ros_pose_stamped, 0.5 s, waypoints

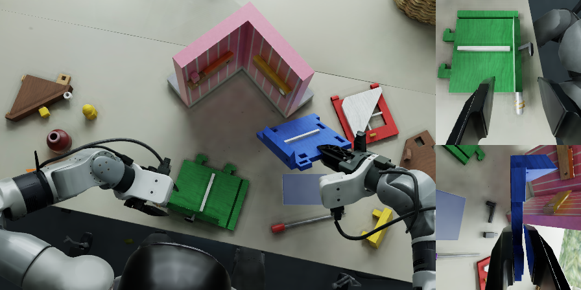R 301 -172 156, 37 66 -65, 66 31 69, 10. L 175 80 59, -10 -67 -73, -99 14 1, 44. Camera 77 -32 936, 25 5 -97, 20 -98 0
right_pose: {position: {x: 0.3005, y: -0.1719, z: 0.1557}, orientation: {x: 0.414, y: 0.809, z: 0.416, w: 0.017}}
right_gripper: {position: 0.0099}
left_pose: {position: {x: 0.1749, y: 0.0797, z: 0.0595}, orientation: {x: 0.612, y: -0.701, z: 0.235, w: 0.280}}
left_gripper: {position: 0.0440}

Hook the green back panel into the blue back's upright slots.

right_pose: {position: {x: 0.3013, y: -0.1710, z: 0.1553}, orientation: {x: 0.416, y: 0.809, z: 0.414, w: 0.019}}
right_gripper: {position: 0.0000}
left_pose: {position: {x: 0.1702, y: 0.0828, z: 0.0535}, orientation: {x: 0.615, y: -0.690, z: 0.245, w: 0.293}}
left_gripper: {position: 0.0458}
